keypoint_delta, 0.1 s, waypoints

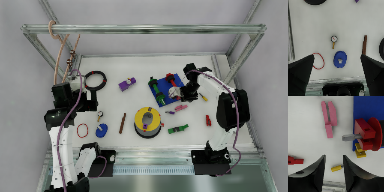R 230 876 488, -22 97 -3, -25 -3 97, 35. L -300 698 381, 5 67 74, 100 0 -7, 89. Camera 969, -3 86 51, 100 4 0

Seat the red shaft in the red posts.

R498529498504496482488500486 L500500500505499501495500500
